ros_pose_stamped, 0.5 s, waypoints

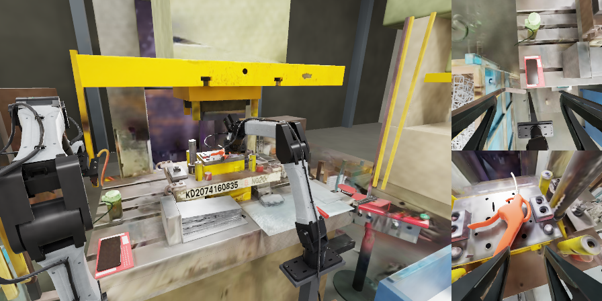R 539 -274 249, 71 -20 -67, -25 -97 2, 52. L 272 346 316, 45 -3 -89, -4 -100 2, 98. Camera -398 179 584, 87 -39 -30, -41 -91 0
right_pose: {position: {x: 0.5387, y: -0.2736, z: 0.2494}, orientation: {x: 0.908, y: -0.109, z: 0.399, w: 0.060}}
right_gripper: {position: 0.0525}
left_pose: {position: {x: 0.2715, y: 0.3461, z: 0.3159}, orientation: {x: 0.972, y: -0.016, z: 0.233, w: 0.012}}
left_gripper: {position: 0.0982}

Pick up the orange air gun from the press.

right_pose: {position: {x: 0.5474, y: -0.2695, z: 0.2570}, orientation: {x: 0.900, y: -0.116, z: 0.416, w: 0.059}}
right_gripper: {position: 0.0522}
